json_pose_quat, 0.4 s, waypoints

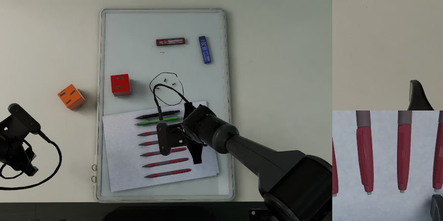R 254 -97 38, 2 1 -100, 99 10 2, 2. L 223 324 124, -1 -1 -100, -69 -73 1, 40. Camera 164 -17 865, 19 -2 -98, -4 -100 1
{"right": {"position": [0.254, -0.097, 0.038], "rotation": [0.004, 0.670, 0.742, 0.008], "gripper": 0.002}, "left": {"position": [0.223, 0.324, 0.124], "rotation": [0.006, 0.929, -0.370, -0.001], "gripper": 0.040}}

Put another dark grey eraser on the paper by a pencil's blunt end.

{"right": {"position": [0.249, -0.098, 0.034], "rotation": [0.001, 0.669, 0.744, 0.000], "gripper": 0.000}, "left": {"rotation": [0.005, 0.929, -0.370, -0.001]}}
